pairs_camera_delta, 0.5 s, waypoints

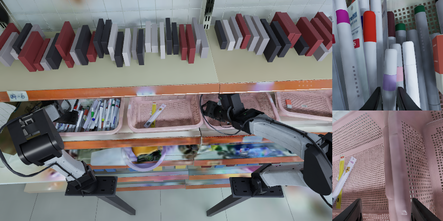R 185 -7 882, -40 -16 90, 85 30 43, 46. L -468 34 973, -6 8 100, 99 17 4, 16. Camera 867, -1 -55 -84

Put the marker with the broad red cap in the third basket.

R: position x=-64 y=-12 z=-22 rotation rx=-0.4 ry=-15.9 rz=+10.7 grip=+1 | L: position x=-13 y=-9 z=+9 rotation rx=+0.6 ry=-2.0 rz=+0.7 grip=-1
